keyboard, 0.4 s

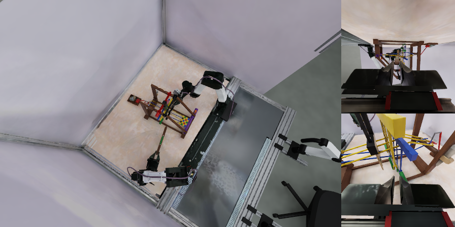R 13 1232 430, -74 9 -66, -67 2 75, 14. L -90 1184 50, 21 70 68, -95 -1 31, 16. Camera 1298, 1 96 28, 100 -1 0

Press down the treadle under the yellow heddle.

R> a8 r8 w2 k1 q10 j1 L> x16
